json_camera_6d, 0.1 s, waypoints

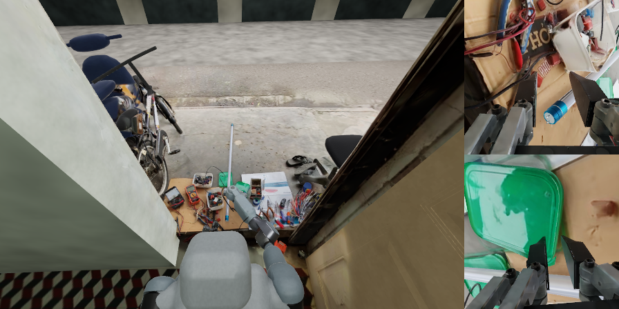R 37 346 1469, 11 30 95, -20 94 -28, 17. L -132 486 1262, -16 -11 98, 28 -96 -6, 32. Camera 1345, -1 -70 -71
{"right": {"position": [0.037, 0.346, 1.469], "rotation": [0.974, 0.154, -0.164, -0.196, 0.941, -0.277], "gripper": 0.017}, "left": {"position": [-0.132, 0.486, 1.262], "rotation": [-0.945, -0.268, -0.187, 0.284, -0.957, -0.061], "gripper": 0.032}}

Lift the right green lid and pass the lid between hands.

{"right": {"position": [0.040, 0.353, 1.483], "rotation": [0.974, 0.149, -0.173, -0.193, 0.943, -0.270], "gripper": 0.014}, "left": {"position": [-0.132, 0.486, 1.262], "rotation": [-0.947, -0.265, -0.180, 0.278, -0.959, -0.054], "gripper": 0.031}}
